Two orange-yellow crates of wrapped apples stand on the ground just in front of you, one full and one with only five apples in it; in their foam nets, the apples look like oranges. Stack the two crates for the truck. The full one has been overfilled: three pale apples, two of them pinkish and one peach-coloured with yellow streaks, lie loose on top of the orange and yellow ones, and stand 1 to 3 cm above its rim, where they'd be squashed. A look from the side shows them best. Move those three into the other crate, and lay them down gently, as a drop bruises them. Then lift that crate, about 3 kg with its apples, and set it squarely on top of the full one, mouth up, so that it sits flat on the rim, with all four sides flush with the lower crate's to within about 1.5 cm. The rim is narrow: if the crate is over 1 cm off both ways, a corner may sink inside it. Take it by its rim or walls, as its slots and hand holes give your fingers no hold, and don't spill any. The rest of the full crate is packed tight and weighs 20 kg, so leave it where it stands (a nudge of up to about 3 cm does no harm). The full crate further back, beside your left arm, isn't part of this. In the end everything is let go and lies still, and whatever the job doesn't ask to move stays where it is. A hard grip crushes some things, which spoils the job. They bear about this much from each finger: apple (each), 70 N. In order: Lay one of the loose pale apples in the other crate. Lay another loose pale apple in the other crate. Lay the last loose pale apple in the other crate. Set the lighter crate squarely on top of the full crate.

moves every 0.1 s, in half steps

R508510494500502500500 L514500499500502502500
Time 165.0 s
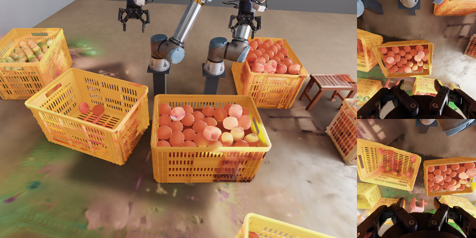C544 R450623522496589454600500492087 L585624516498588453600499495087

R519518489502504498500 L526500497500502504500
R537538476504510496500 L552500497497506512500
R552554467506514496500 L574500494497510518500
R573576452510524493500 L601500494494516530500
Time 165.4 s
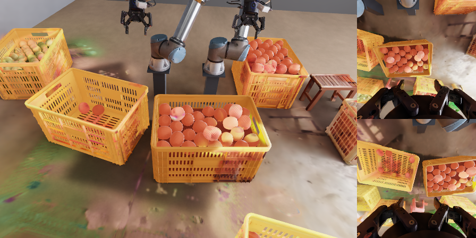C544 R454627520495589455599499488087 L590624516494588453600503493087

R589594443515532491500 L621498493492520538500
R610614430521544487500 L635496491490522543500
R625628421525552485500 L643494490487524547500
R637638415529562484500 L637492490488522543500
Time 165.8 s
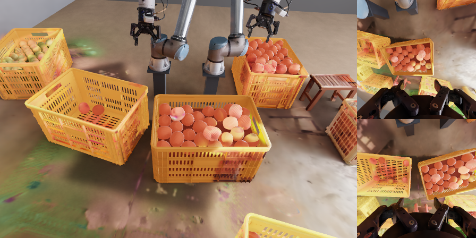C544 R466640512494593463596495472087 L605624515475584452597520484087

R645646412531568482500 L629492491488518537500
R647650412531572482500 L605494494490514528500
R647652410533574482500 L584494495493510520500
R643660414533574482500 L556496497495506512500
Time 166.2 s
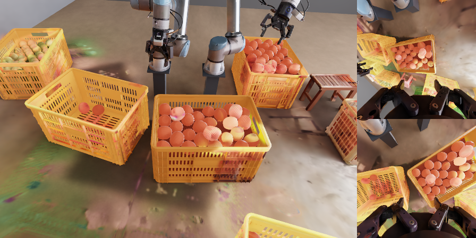C544 R483657501493597478583494445087 L618624514461578451592531477087

R637666417533572482500 L536498498498504508500
R626676425531568484500 L520498499
R616682430529562484500 L510500499
R597680443523552487500 L504500498
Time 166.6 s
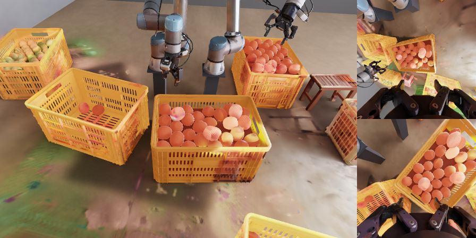C544 R497675493496600492566496425087 L621623514458577451591534475087

R581676452519542489500
R558660465512528493500
R541642476508518494500
R527616487504510496500
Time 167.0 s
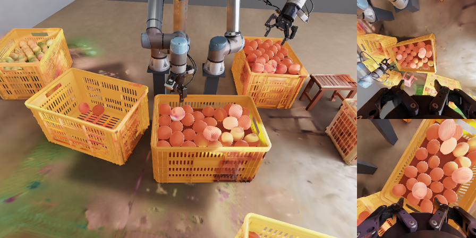C544 R506697487500600499552500415087 L621623514458577451591534475087

R516592493
R510562497
R504538498
R502522500
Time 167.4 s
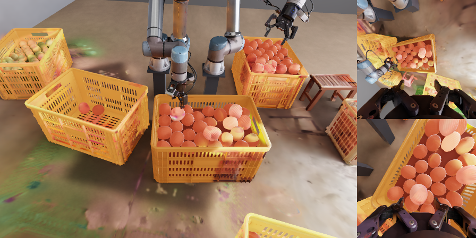C544 R508706486500600500551500414087 L621623514458577451591534475087

R502510500
R502506500
hold
hold
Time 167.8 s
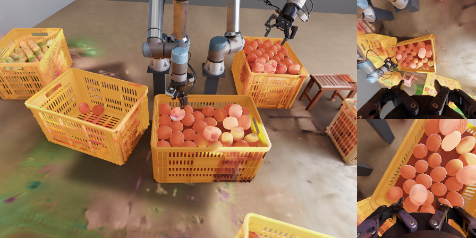C544 R508707486500600500550500414087 L621623514458577451591534475087

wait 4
R500516498
R500530498
R500556496
R500576496
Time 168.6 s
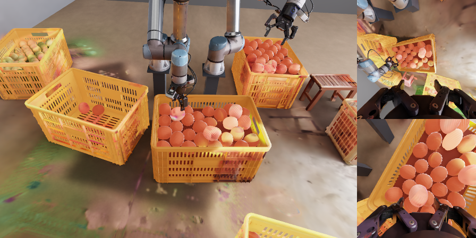C544 R508709486500600500550500414087 L621623514458577451591534475087

R500586496
R500592498
R500580498
R500566500
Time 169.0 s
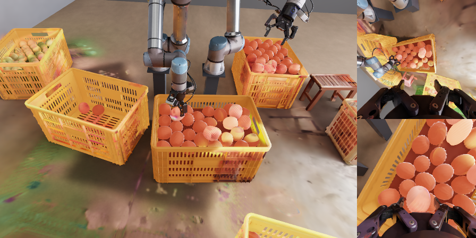C544 R508721485500600500550500414087 L621623514458577451591534475087

R500546500500500500460
R500528500500500500460
R500516500500500500460
R500508500
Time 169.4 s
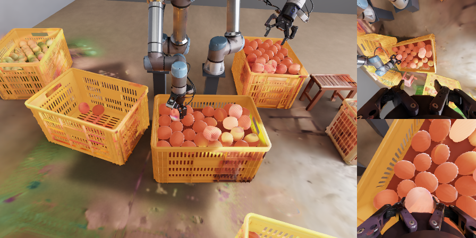C544 R508725485500600500550500414072 L621623514458577451591534475087

R500504500500500500460
R500504502500500500460
R500502502500500500460
R500502502500500500460
